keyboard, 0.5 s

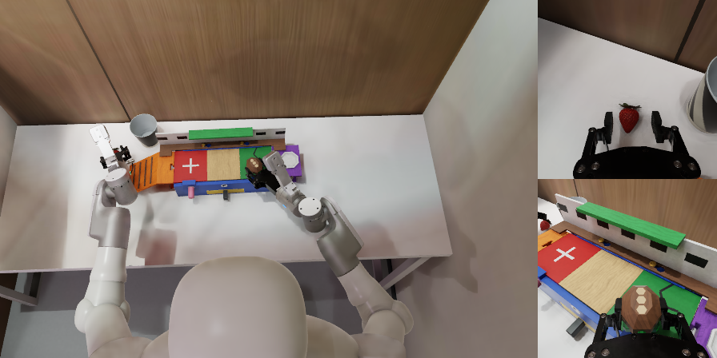R -26 1106 565, -59 35 73, 78 -1 63, 42. L -475 1169 646, -38 57 73, 89 0 46, 45. Camera 1228, 1 90 43, 100 -1 0

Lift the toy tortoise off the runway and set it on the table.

R> d50 f48 s90 e24 x11
